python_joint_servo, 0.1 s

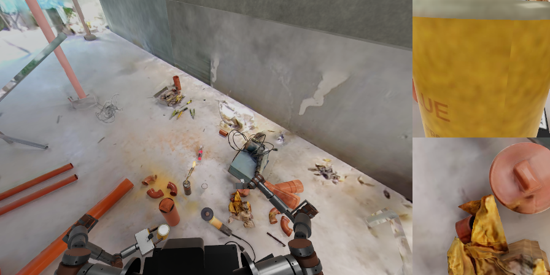R joints -61 51 59 -89 35 74 39, 570 -356 234, 42 6 -90, -2 -100 -7, 72. L joints -113 -51 25 85 95 -56 40, 270 278 144, 53 -79 -30, -83 -55 0, 72. Camera -47 -55 1486, 69 -2 -73, -4 -100 0
right.servo_j([-1.072, 0.898, 1.024, -1.562, 0.616, 1.288, 0.685])
right.gripper.move(0.072)
left.servo_j([-1.979, -0.882, 0.430, 1.479, 1.663, -0.976, 0.693])
left.gripper.move(0.072)

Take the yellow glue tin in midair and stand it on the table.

right.servo_j([-1.092, 0.823, 1.058, -1.500, 0.664, 1.176, 0.503])
left.servo_j([-1.917, -0.879, 0.372, 1.496, 1.577, -1.042, 0.752])
left.gripper.move(0.066)
